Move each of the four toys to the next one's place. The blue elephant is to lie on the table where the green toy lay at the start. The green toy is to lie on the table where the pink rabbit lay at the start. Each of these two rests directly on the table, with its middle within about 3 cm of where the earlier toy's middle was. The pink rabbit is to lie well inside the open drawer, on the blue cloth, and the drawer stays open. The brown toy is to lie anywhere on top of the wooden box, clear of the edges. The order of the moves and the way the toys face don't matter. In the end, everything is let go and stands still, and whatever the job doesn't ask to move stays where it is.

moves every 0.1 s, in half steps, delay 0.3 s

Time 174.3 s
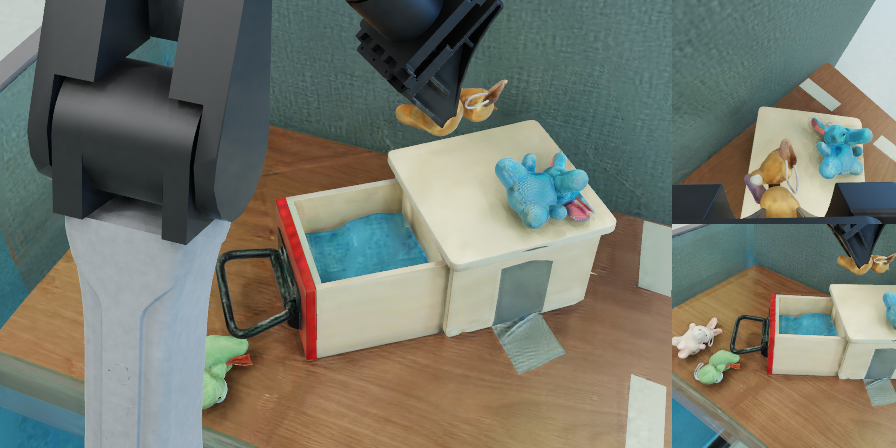C543 R525619416562576520539492408023

R521542497494508501500
R519544496496506501500
R519542496496504501500
R519548498496504501500
R518552500496504501500
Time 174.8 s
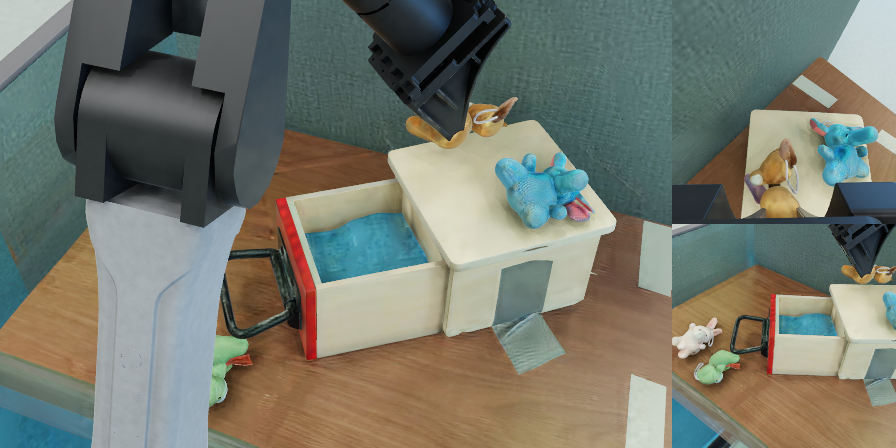C543 R526622417563576516534492406023

R516552500496504501525
R516548500494504501525
R516546500494504501515
R516544500496504501500
R516542500
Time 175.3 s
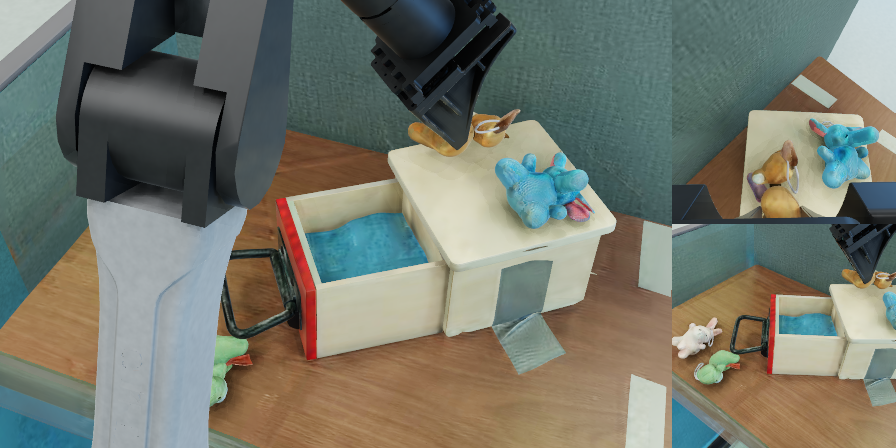C543 R527623417563576516534492406050

R516540500
R513538497
R509526498
R504510501
R501496504
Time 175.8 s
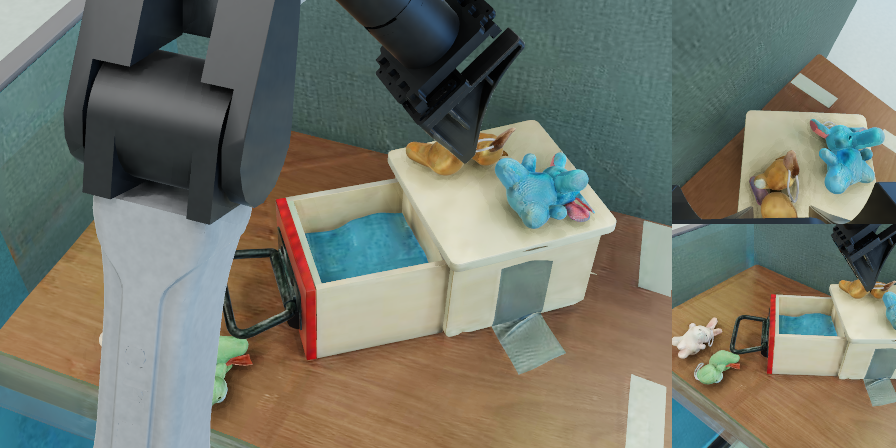C543 R528627416562577514533490406048

R502494502
R500496500
hold
hold
hold
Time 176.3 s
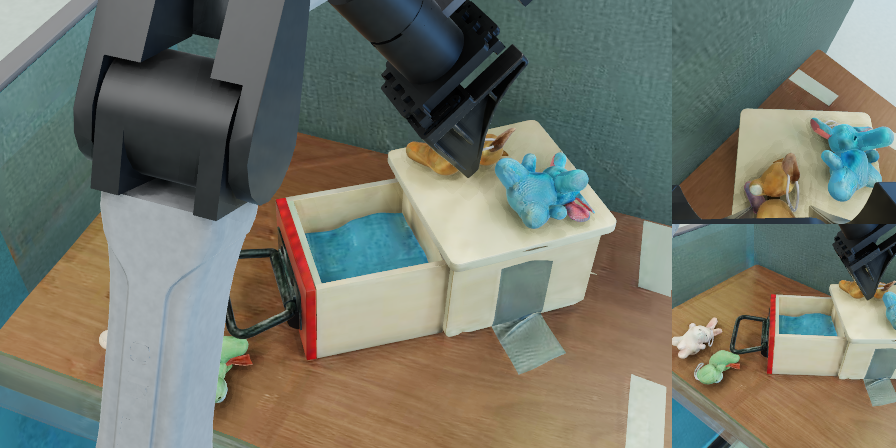C543 R529629417562577513532490406048

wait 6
R491480494
R484464490496500499500
R474452490498498502500
R465438490
R444446483501490506500
R418454474500482510500
R426464475500484510500
R418486465495480515500
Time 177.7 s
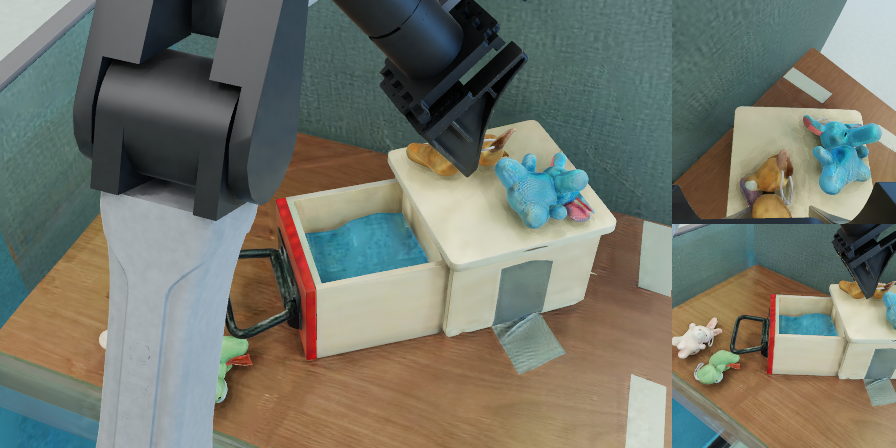C543 R527626415562578511532488406048

R412506462489476520500
R400516453484472525500
R391512455486468526500
R389508455486466526500
R392508451487466524500
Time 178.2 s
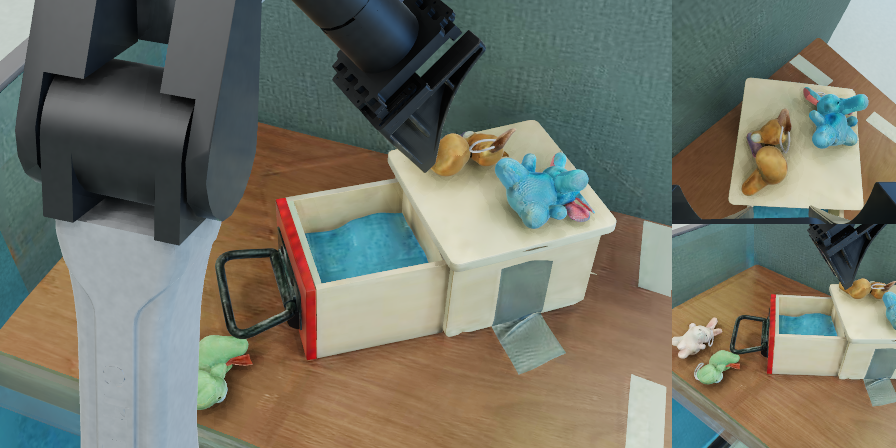C543 R515624409557581514541487410048

R394510452485466523500
R394512450483466523500
R397514448483466523500
R397514446481466522500
R398514444481466522500
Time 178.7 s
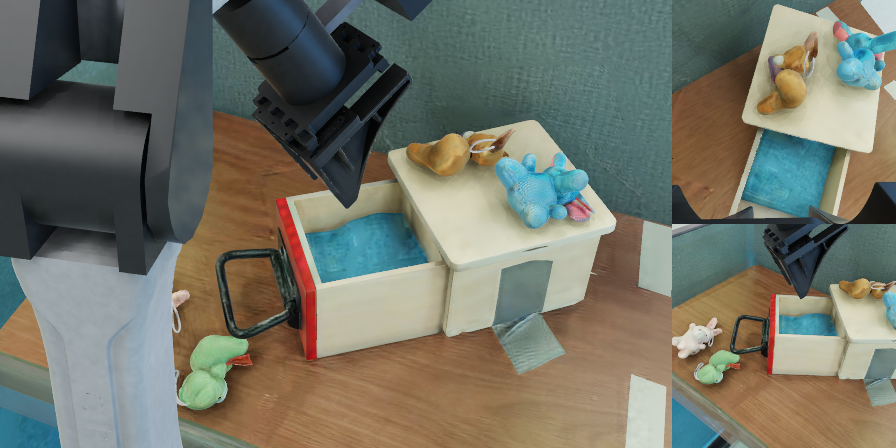C543 R498627402546587517556486418048

R400512445481468522500
R398512442479468522500
R400512443479468520500
R402514441479468520500
R408512443480470518523
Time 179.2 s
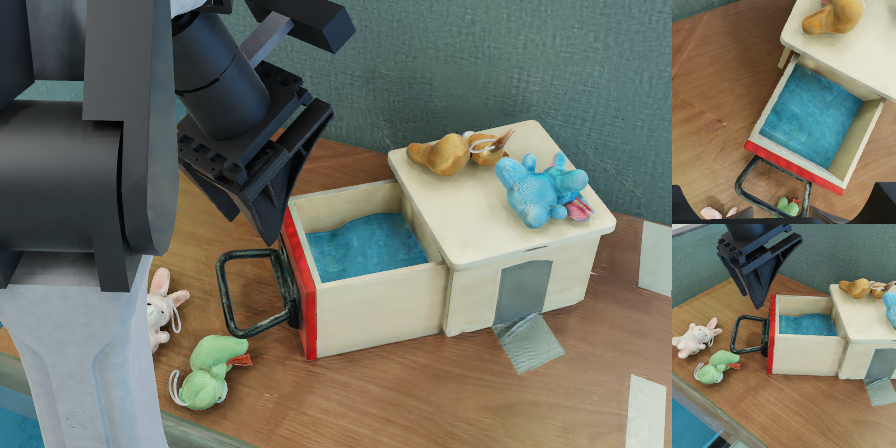C543 R482632395535592515570485430048

R420508447480474516523
R430504456484478515512
R439504460485482513500
R453502463487486511500
R458502466488490510500
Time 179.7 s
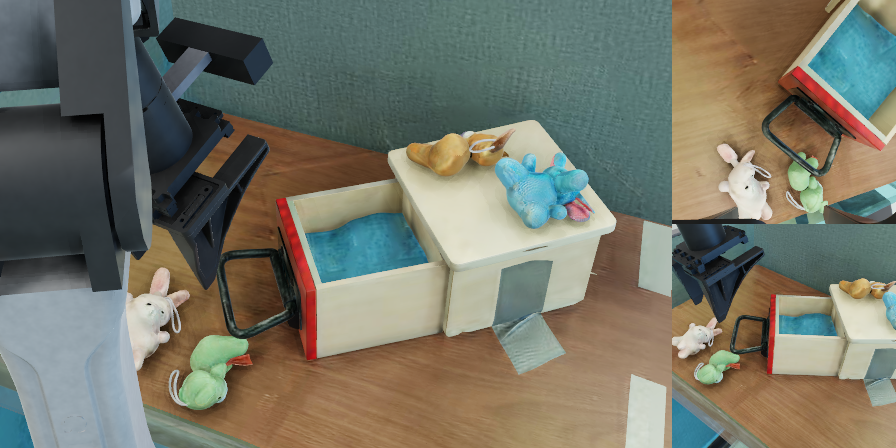C543 R467636389527596512582483445071

R462502467490494508500
R464502467490494508500
R466502468490496506500
R468500470492496507500
R467500472492496507500
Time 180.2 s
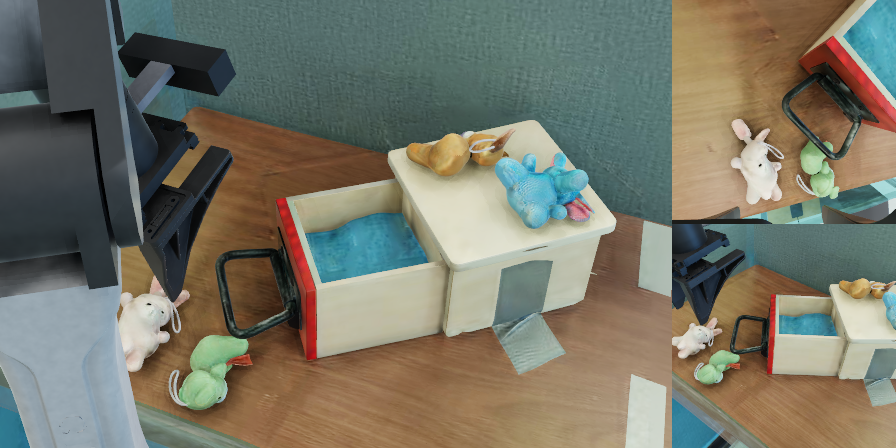C543 R462637386525596510585483450071

R469498473492496507500
R475496476492498507500
R478496479492498507500
R482496478492498507500
R482494478492498507500
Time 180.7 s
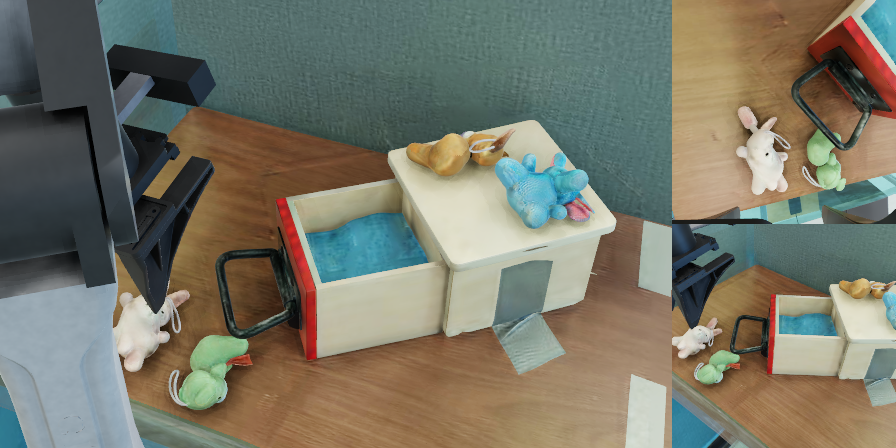C543 R459638384525596510585482451071

R482494478492496507500
R482494478492496507500
R485496482494498507500
R490496488497498505500
R495496493
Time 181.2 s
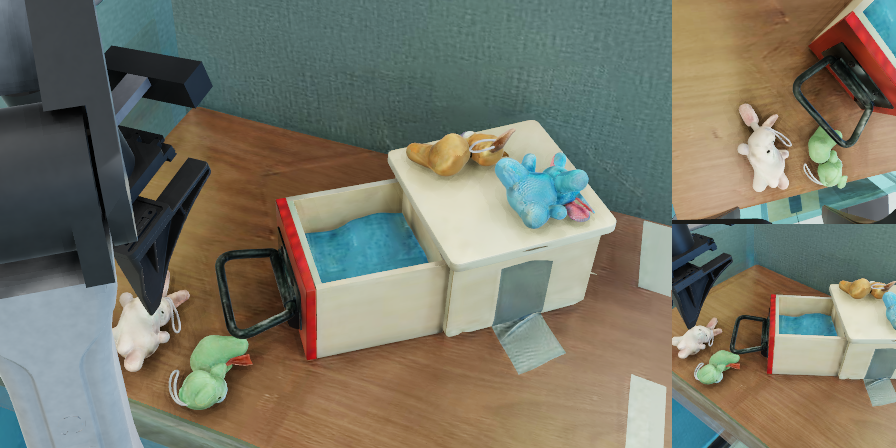C543 R458638383525597508586482452071

R498496498
hold
hold
hold
hold
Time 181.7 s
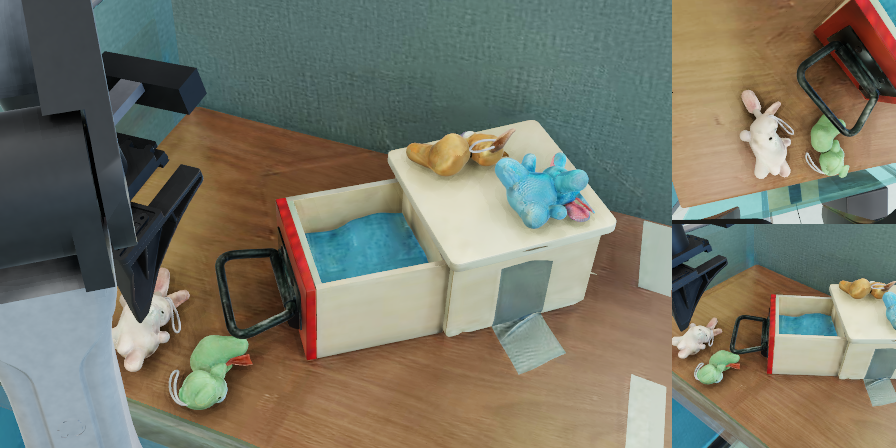C543 R457638381522597507586484452071

R504522511502494500500
R507544522504486501500
R508556528504482501500
R508562539506478501500
R507564543506480501500
R508568539504484501500
R509560535504490501500
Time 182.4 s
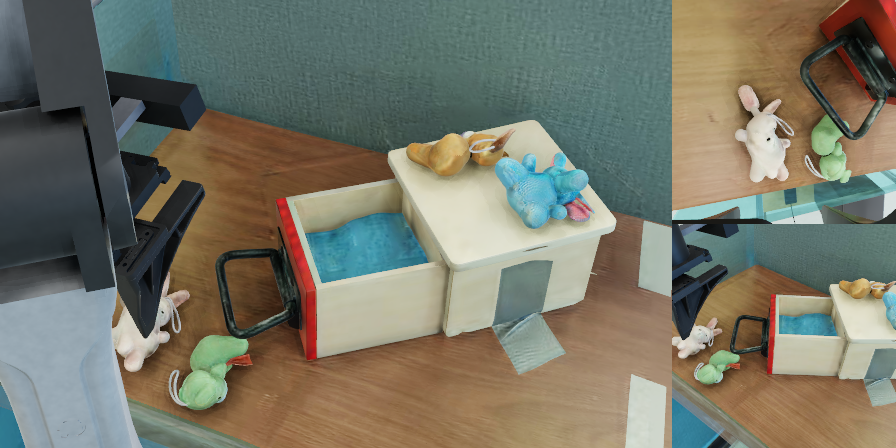C543 R457642381522597507589483458071

R509552535504494501500
R509542533506496501500
R510538529
R509530525504498501495
R507526522502498500495
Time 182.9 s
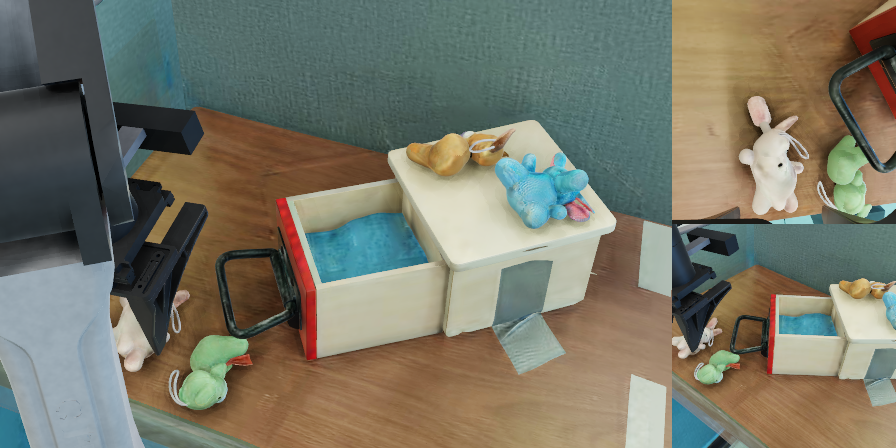C543 R458651383521597508592483464071

R506522520502500500493
R506520518502500500493
R506518518500500500493
R507518516500500500493
R507514516500500500493
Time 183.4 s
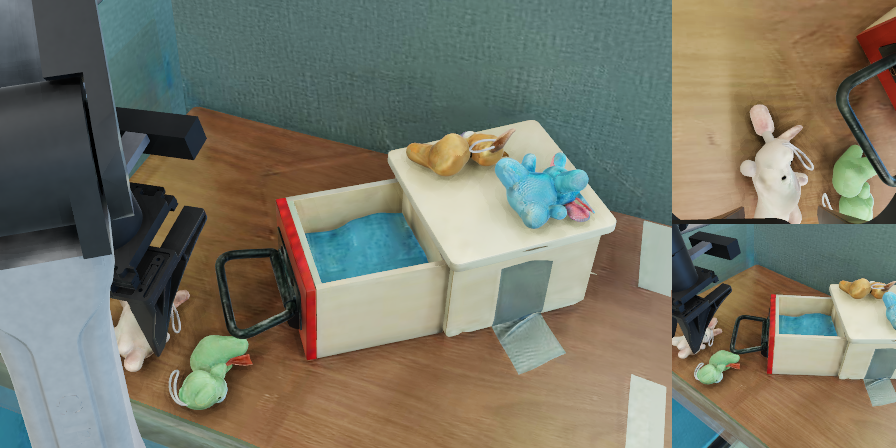C543 R458652384521597509592484464054

R503506515504498501493
R499500512504498501493
R498498508502498500493
R499498504502500500493
R500498502500500500493
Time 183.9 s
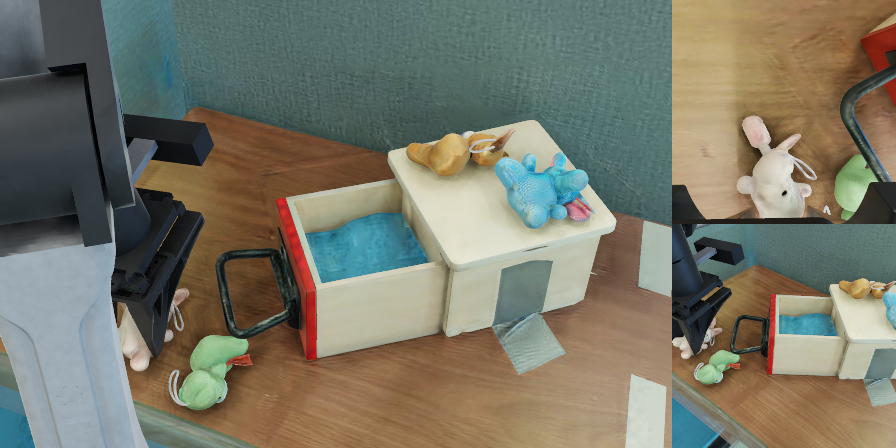C543 R459655386521597509592484464036

R500498502500500500493
R500498502500500500495
R500498502500500500493
R500498502500500500493
R500498502500500500495
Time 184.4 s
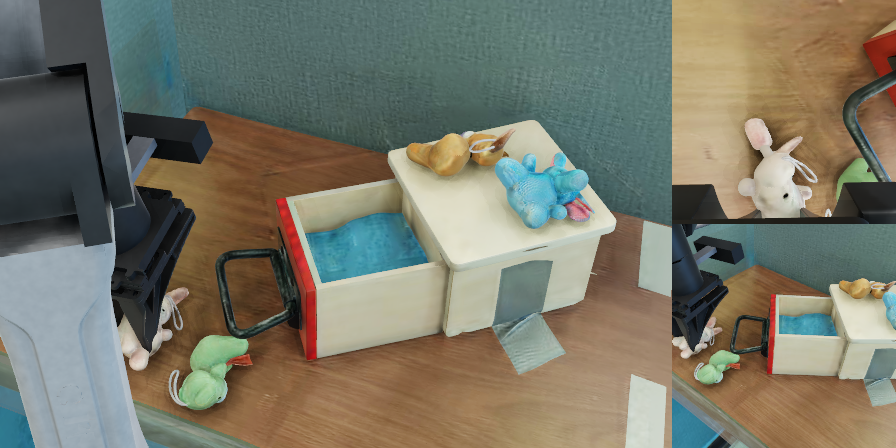C543 R459655386521597509592484464027

R500498502500500500495
R503464497500500500507
R508432492
R509438488
R510450482
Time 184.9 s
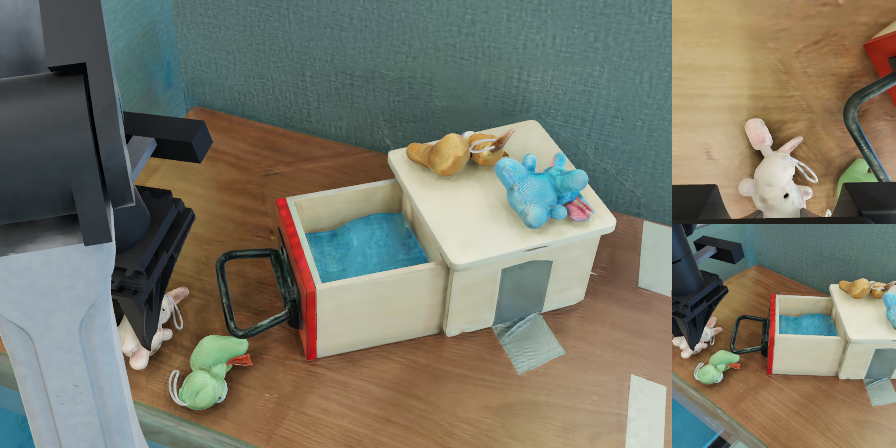C543 R459655386521597510592484464026

R507470477
R507482477
R504482480
R503484484
R503484486
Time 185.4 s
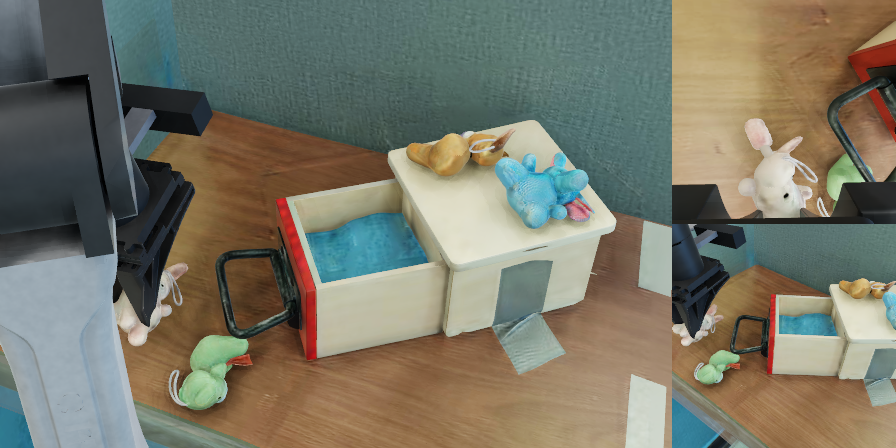C543 R459649387520597510592484464026

R502488492
R501496494
R501502496
hold
hold
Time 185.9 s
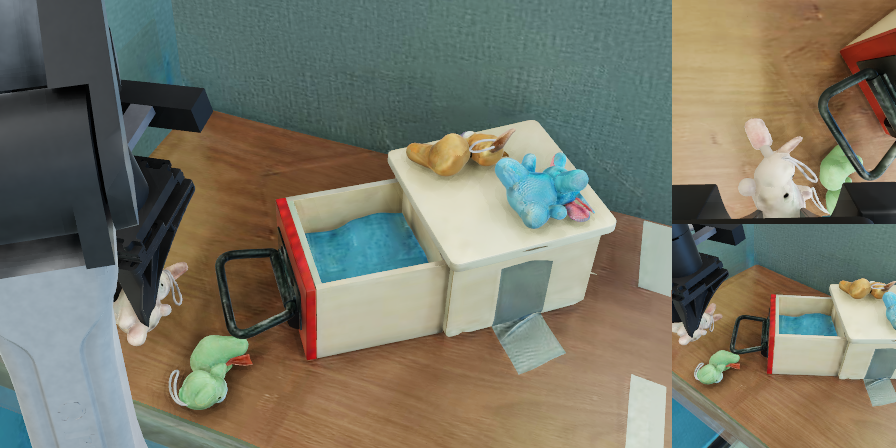C543 R460646385521597510592484464026

R498478498500496500500
R497452497498490500500
R523436507500474500500
R549430519502458500500
R572440518502450500500
R581448514498446498500
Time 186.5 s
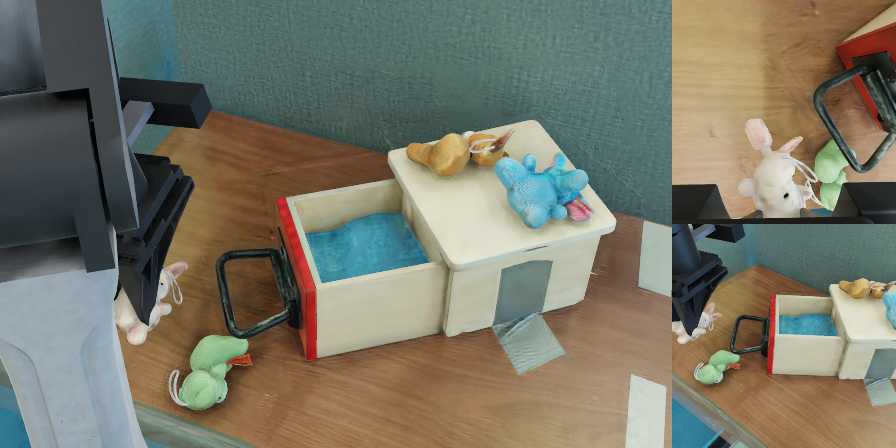C543 R460642385520597509593484468026

R555466510496456499500
R550464513498452500500
R556462517498450500500
R548468515500460500500
R556464517500458500500
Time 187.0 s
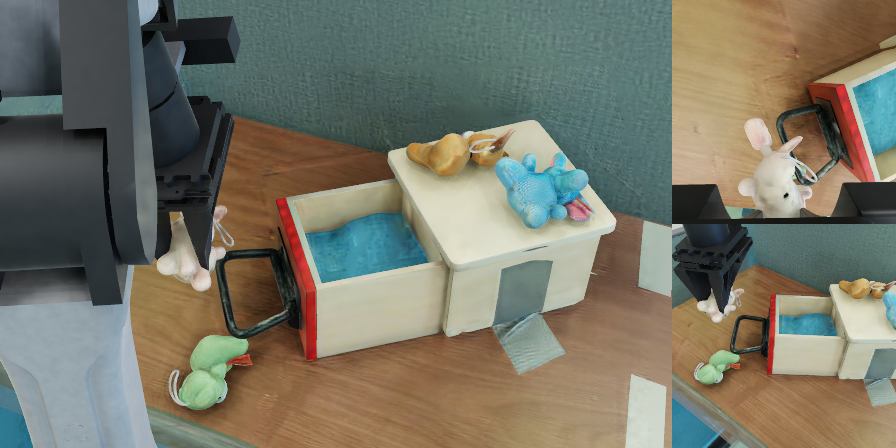C543 R473633388517598515598484492026

R558462517500452500500
R548468517500458500500
R555470518500456500500
R560474517500452502500
R550480515498460502500
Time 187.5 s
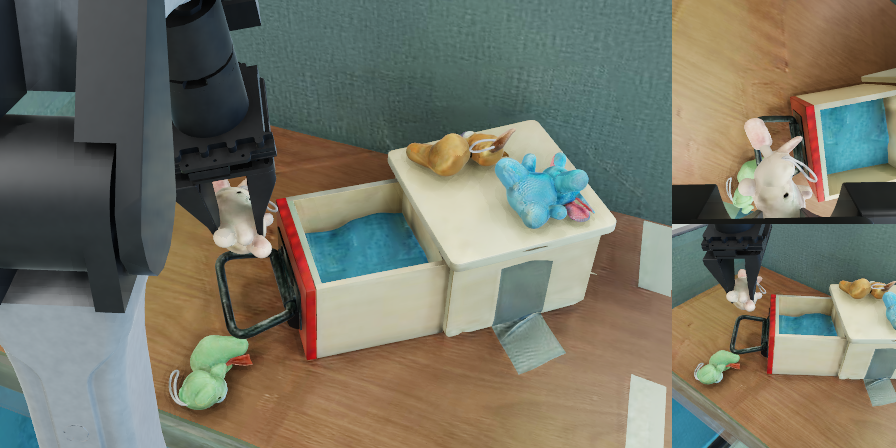C543 R485626391513598518598485514026

R557486519498458502500
R561492522496452501500
R549500519494458501500
R553514520494464501500
R543524518493466503500
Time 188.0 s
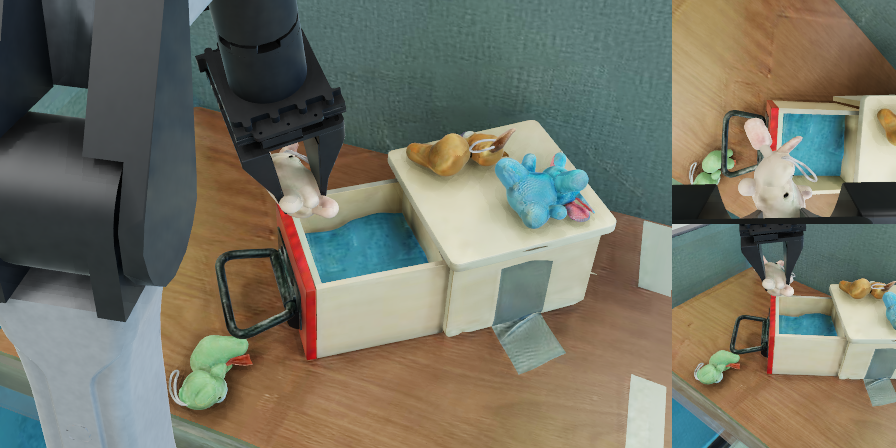C543 R496620393507597523592484536026

R545526520493470503500
R543524520496476501500
R527518518498482502500
R515524516498488502500
R509530516498492502500
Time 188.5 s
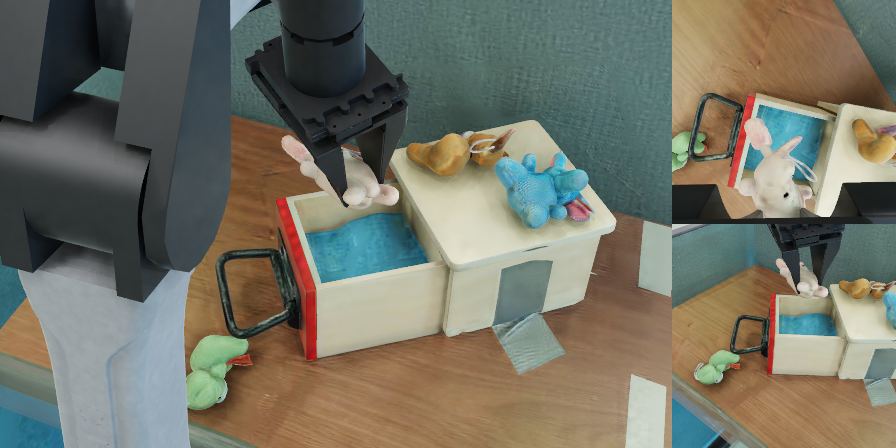C543 R506621395504597522585485551026

R509536516498494502500
R511540515
R511544515
R511548515
R511550515
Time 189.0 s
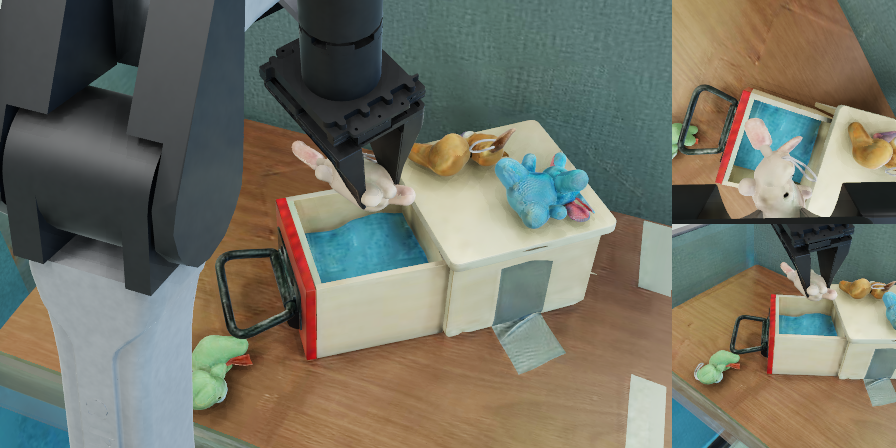C543 R508621395502597522582485556026

R509544514
R507538516
R507534516
R505534513
R505534513
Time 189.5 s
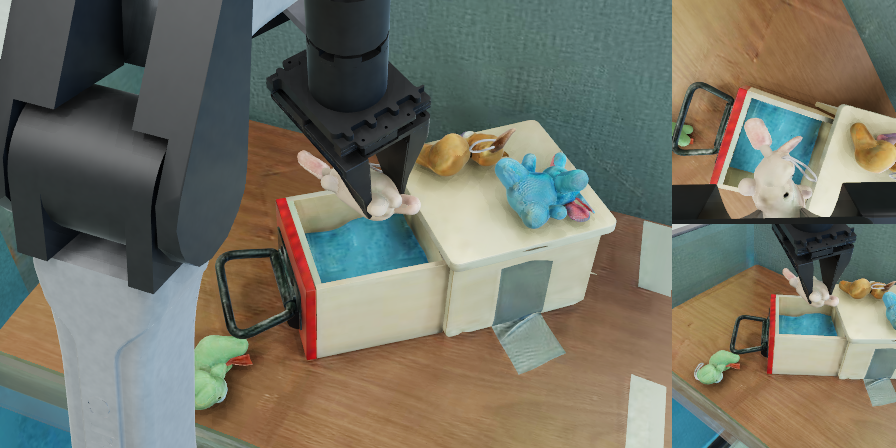C543 R509624396502598522581486556026

R505534513
R504528511
R503516507
R501504504
hold
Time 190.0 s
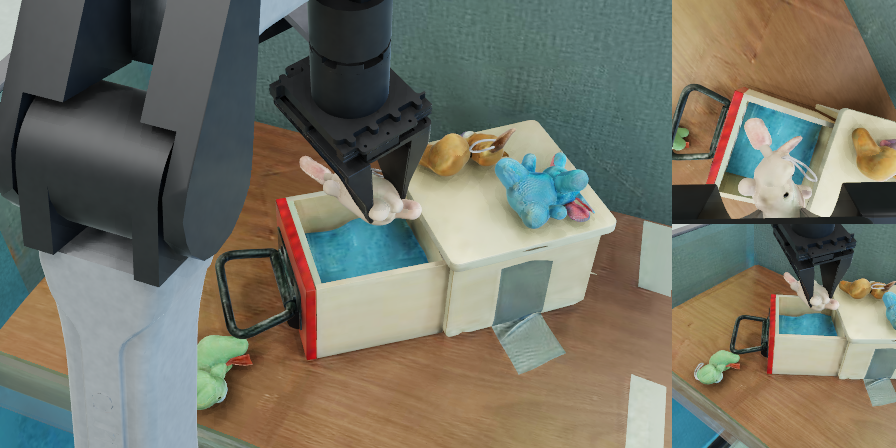C543 R509627397501598521581487557026

hold
hold
hold
hold
hold
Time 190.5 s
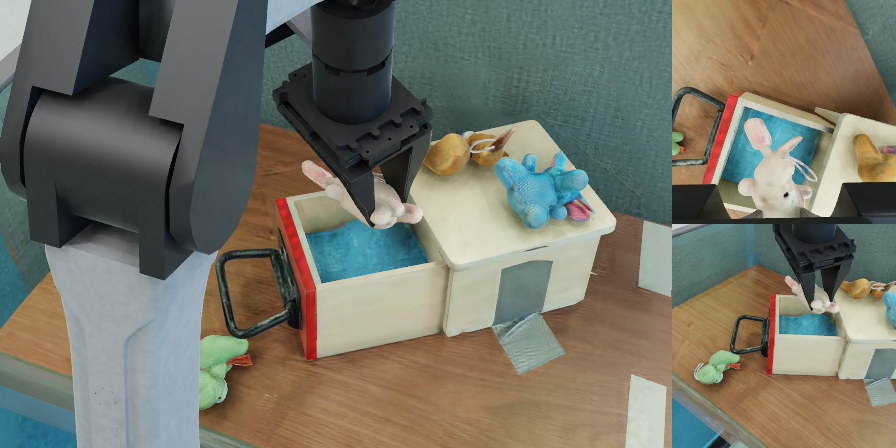C543 R510628398502598522581486556026

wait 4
R502514500
R503530503502502500500
R503544505
R505544507
R507528514505500497500
R507522516507500497500
R509520516507500497500
R506526511
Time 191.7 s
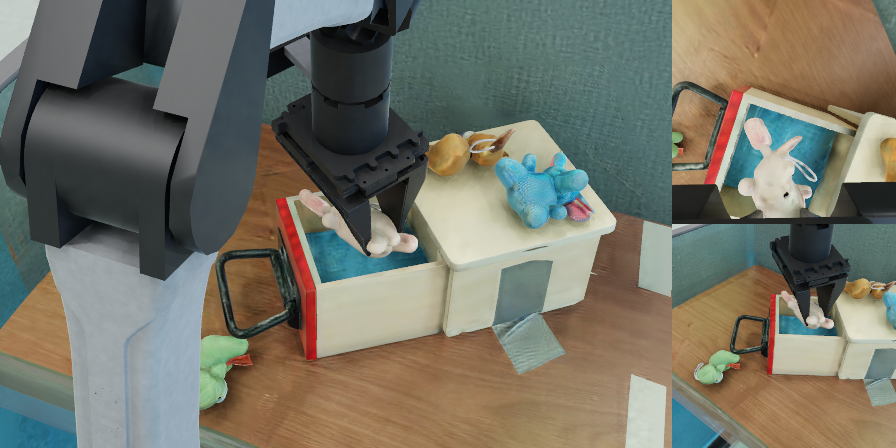C543 R509635395501598519582488557026

R504518509
R504518511
R504518509
R505518507500500500500
R503518507
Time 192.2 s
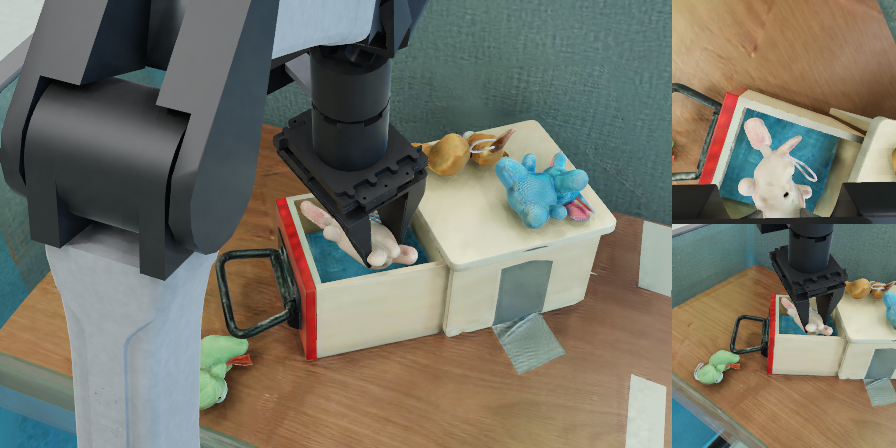C543 R509638396501598521582487556026

R505518507
R505514507500500498521
R503510505500500500521
R503508507500500500512
R503508505
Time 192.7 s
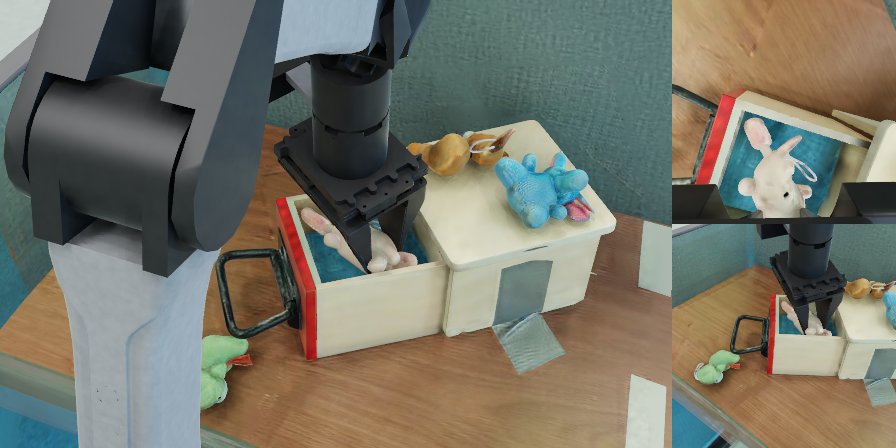C543 R509641396501598521582487556034

R503508507
R503508507
R503506505
R503502505
R503498505
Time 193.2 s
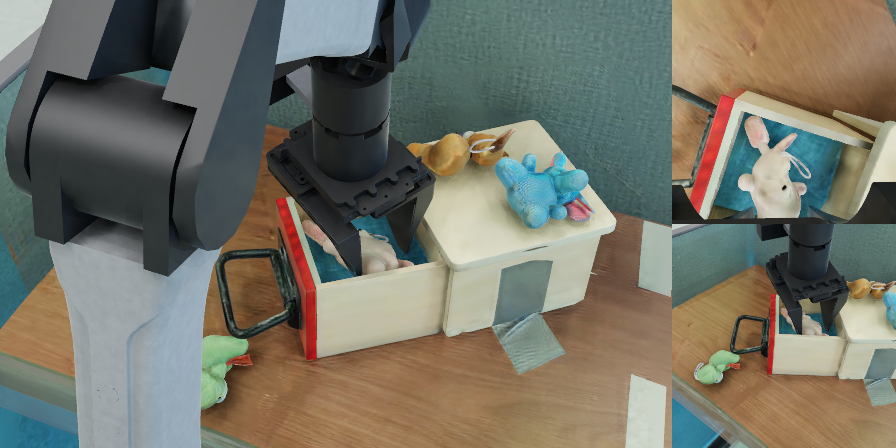C543 R509641396501598521582487556046

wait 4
R502496502
hold
hold
R500496502
hold
hold
R500496502
R499478496
R498460489498500500500
R497444487498504502500
R494432480498506502500
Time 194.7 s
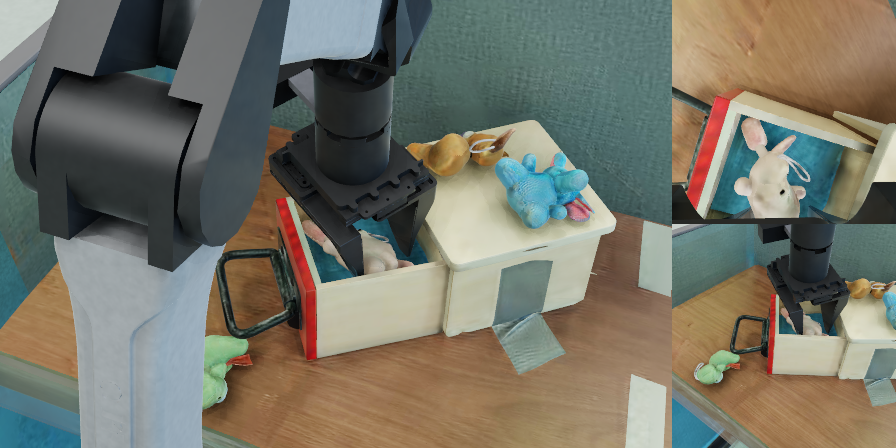C543 R510642397501598521582487556046

R475432466497520505500
R458432450496532507500
R436444437498544510500
R421456431502552511500
R410480427499554512500
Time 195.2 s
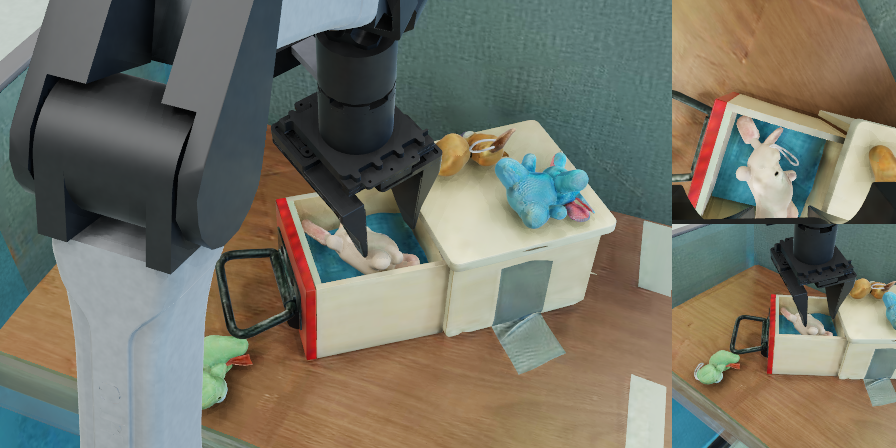C543 R509634397502598522585487552046

R406506418497556514500
R412522419495558513512
R418524424497560512512
R424522438505562507505
R430522446507562504500
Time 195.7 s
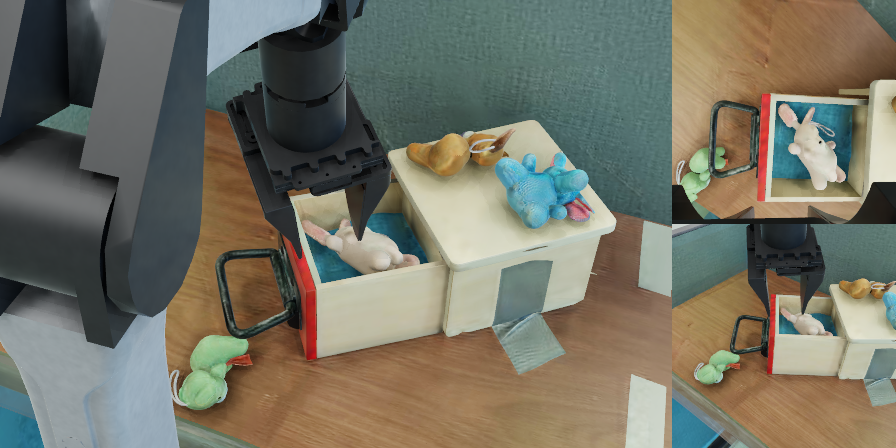C543 R495630386501597523596493526052

R453516463508548502500
R462516467506542499500
R469518473507538497500
R467520466505534497500
R472518469505530497500
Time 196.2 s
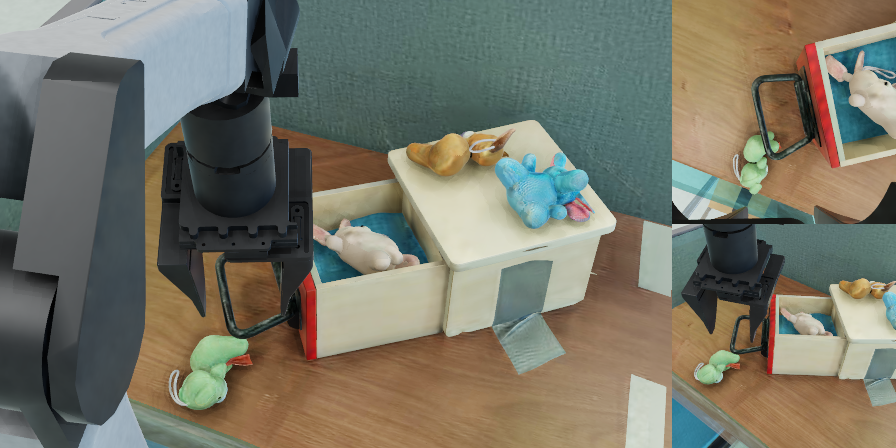C543 R483633376501597524600499498057

R479514475503524497500
R484514478503518497500
R486514479503512495500
R489514477501510494500
R488512479501508494500
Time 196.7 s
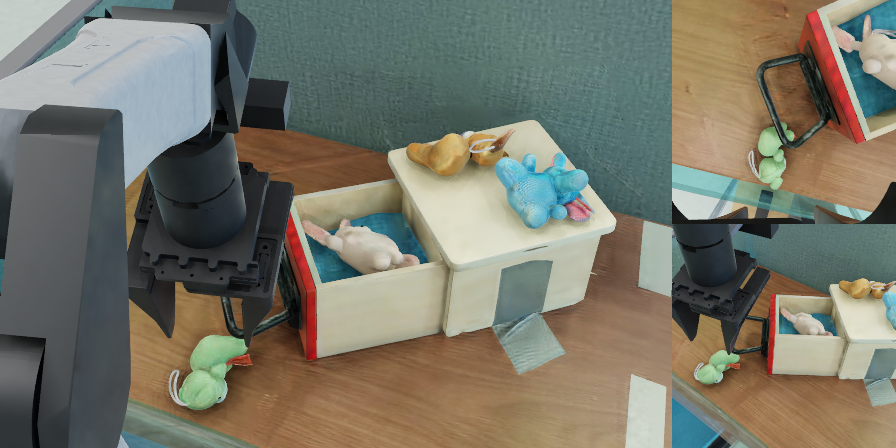C543 R477636372503597525599501485057

R490512479501508494500
R492512480501508494500
R496510481501508494500
R501508486501508494500
R503506488501506494500
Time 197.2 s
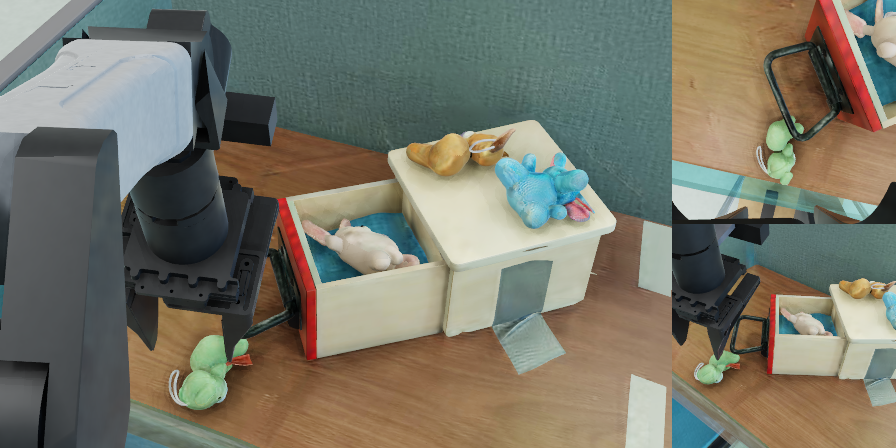C543 R474637370503597525599501484057

R503506488501506494500
R503506486501506494500
R503506486501506494500
R503504488499504494500
R503502495
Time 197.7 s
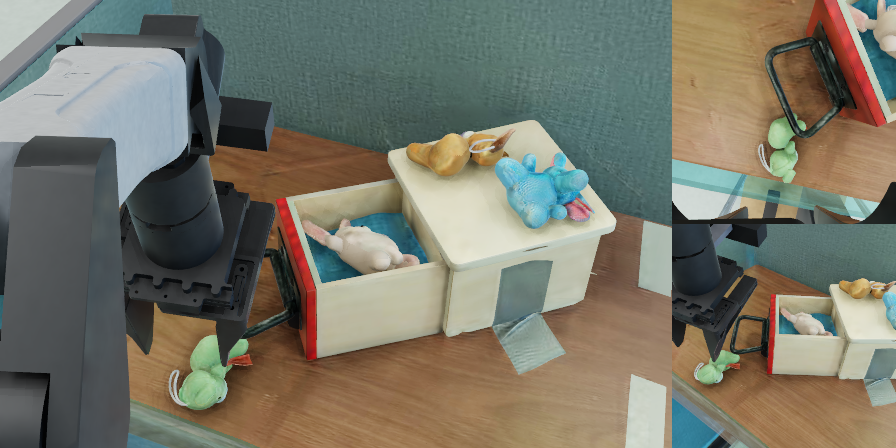C543 R473638369503597525598501482057

R503502497
R503502497
hold
hold
hold
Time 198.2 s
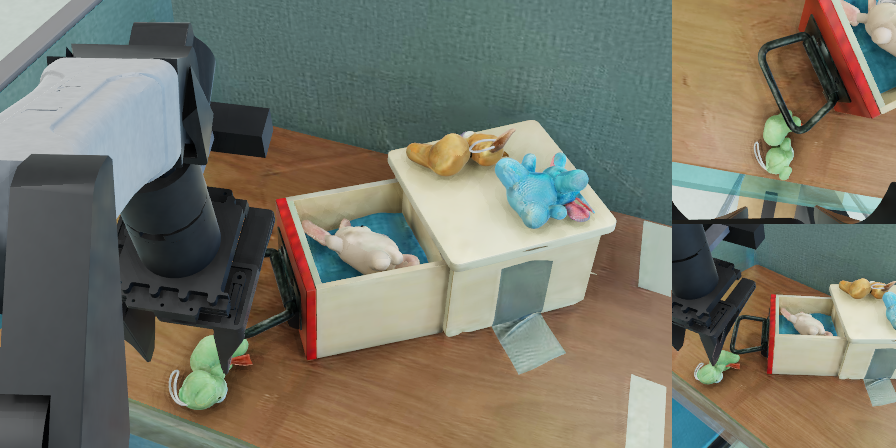C543 R474638368507596525598498480057

hold
R499520512508506500500
R500542527515514499500
R499554531517518498500
R500550537521520497500
R502546539519518496500
R502546537517514498500
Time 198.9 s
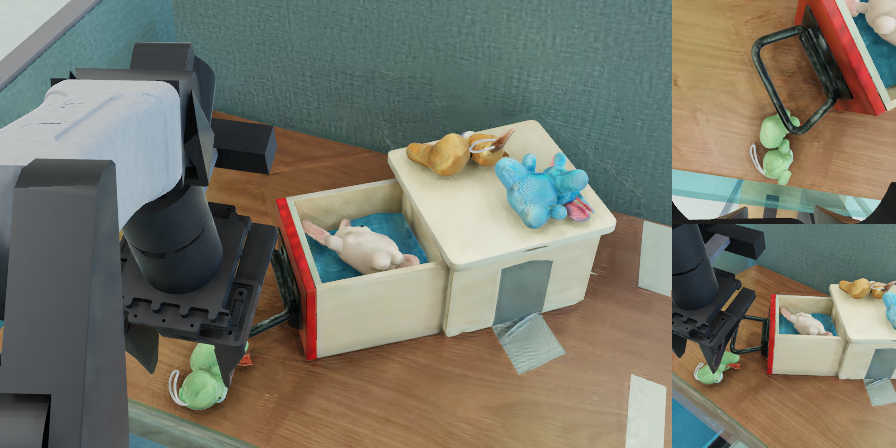C543 R474644368509596527597498476057

R503540533511510498500
R502536527506506499500
R503528525
R502524519
R501516513500500498495
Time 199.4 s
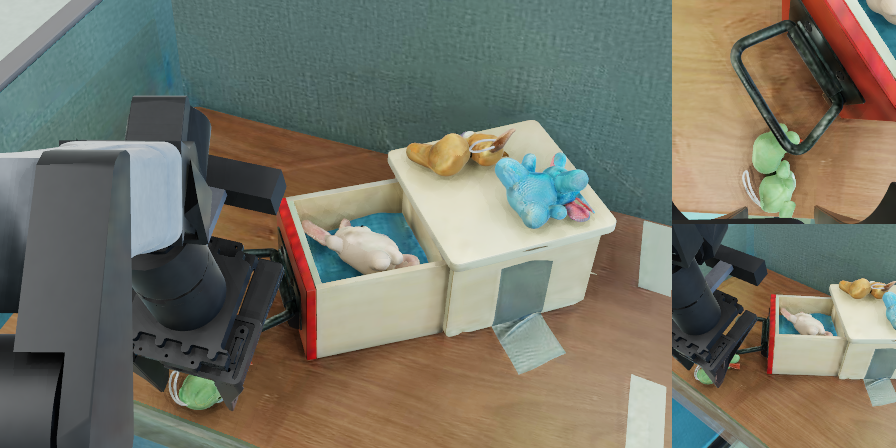C543 R474652371513594533595498468057

R502512509500500500495
R501508506500500500494
R501506504498500500494
R500508502498500500494
R500508500498500500494
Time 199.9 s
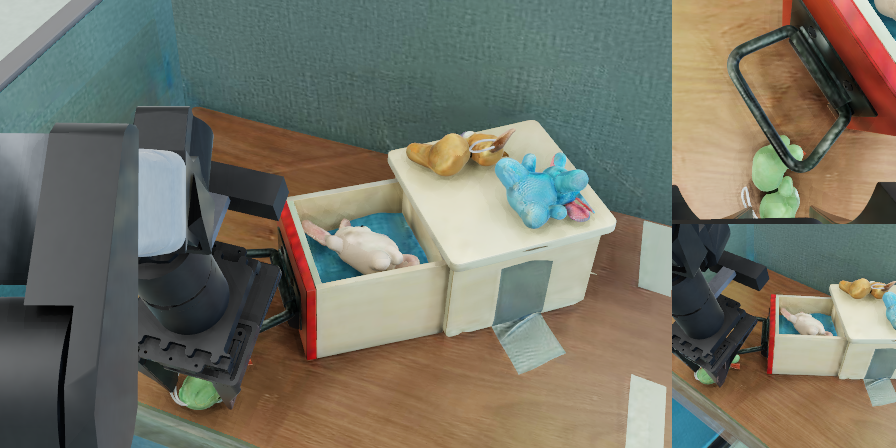C543 R474654373513593535595499468051

R500506502498500500494
R500504500498500500494
R500502500498500500494
R500500502500500500494
R500498502500500500494
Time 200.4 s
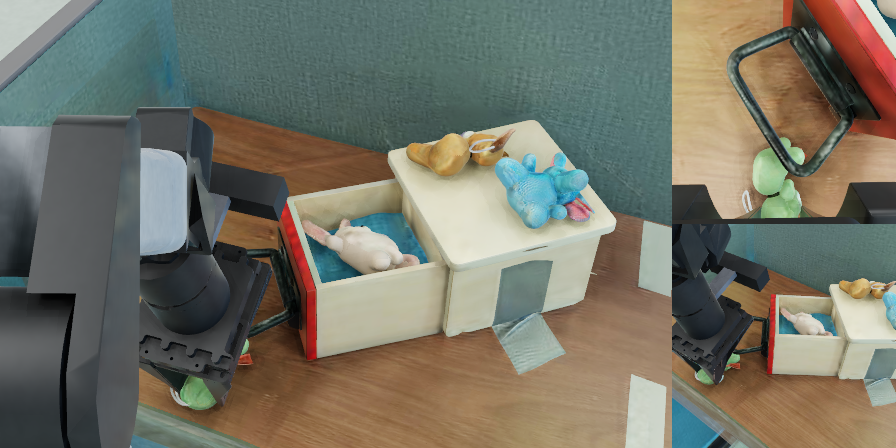C543 R475655373513593534595498468036

R500498502500500500494
R500498502500500500494
R500498502500500500494
R500498502502500500495
R500498502502500500495
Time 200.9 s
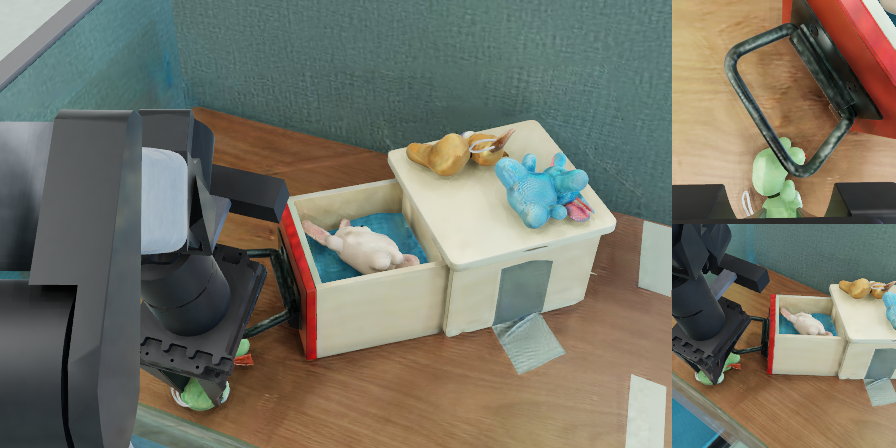C543 R475656373513593533595498468022

R497492503502500500507
R493488505
R482488508500502500500
R473488512
R461488518
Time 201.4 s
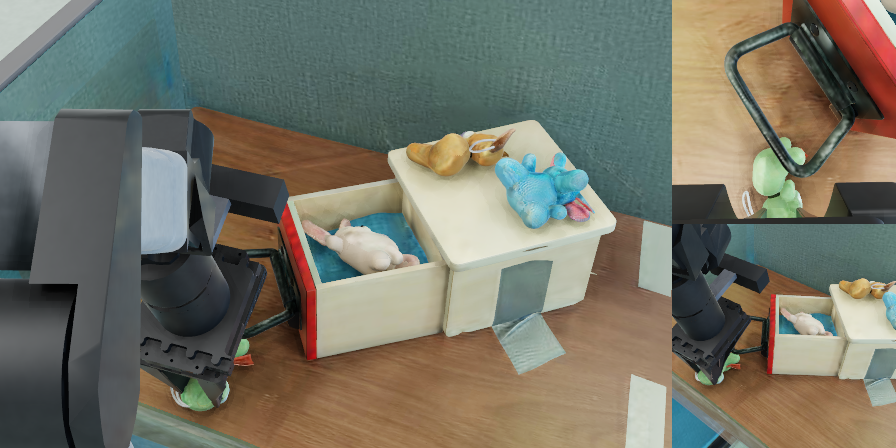C543 R474656373513593533595498468022

R455490517
R469492511498506500500
R474482506498506500500
R477472503496506499500
R481454504
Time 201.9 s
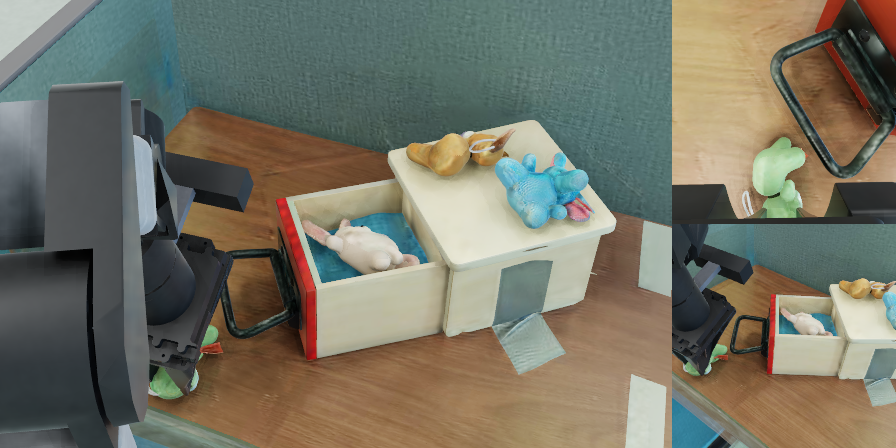C543 R466655376512593535595499470022

R489442504496502499500
R501458494
R505474487494502499500
R506486481494502499500
R505486485
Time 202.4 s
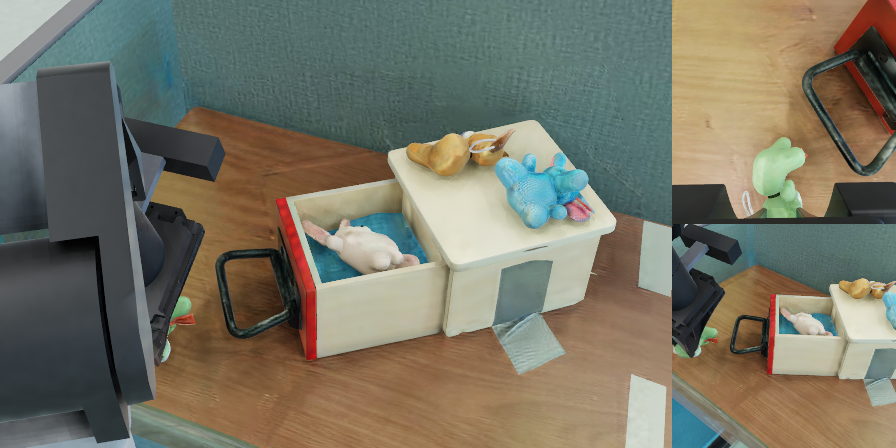C543 R462649380513592536595499468022

R504484491
R504484491
R503486495
R502490498
R502494502
